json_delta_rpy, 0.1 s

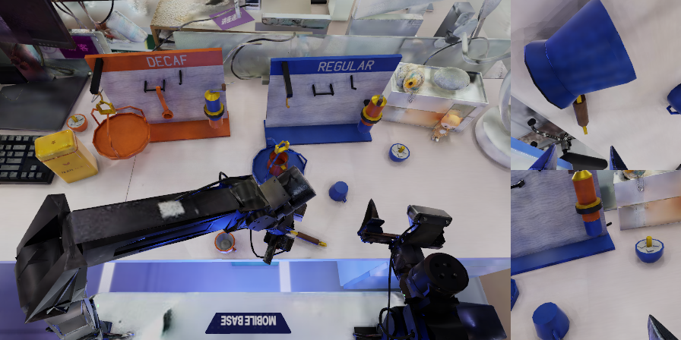R 240 -305 125, 98 -1 -20, -5 -98 -20, 87. L 207 -104 82, 12 -43 -90, 89 -35 29, 34. Camera 0 -5 716, 48 -2 -88, 1 -100 2

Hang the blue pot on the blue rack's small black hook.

{"left": {"position": {"x": 0.2, "y": -1.4, "z": -3.9}, "grip": 0.38}}
